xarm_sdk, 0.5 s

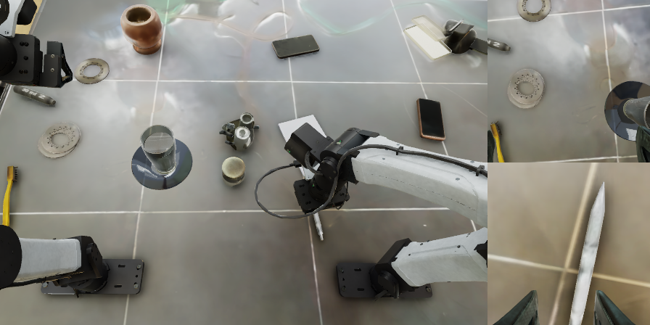R 158 -161 42, -2 0 -100, 26 -97 0, 39. L 283 356 312, 49 1 -87, -2 -100 -2, 98. Camera -84 25 720, 46 -4 -89, 1 -100 4
right.set_servo_cartesian([158.3, -160.9, 41.6, -179.9, 0.9, 15.0])
right.set_gripper_position(336)
left.set_servo_cartesian([282.7, 356.4, 312.1, -178.7, -29.1, -1.5])
left.set_gripper_position(850)

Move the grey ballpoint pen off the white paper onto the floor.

right.set_servo_cartesian([159.3, -173.7, 12.3, -180.4, 0.8, 9.4])
right.set_gripper_position(345)
left.set_servo_cartesian([282.7, 356.4, 312.2, -178.7, -29.1, -1.5])
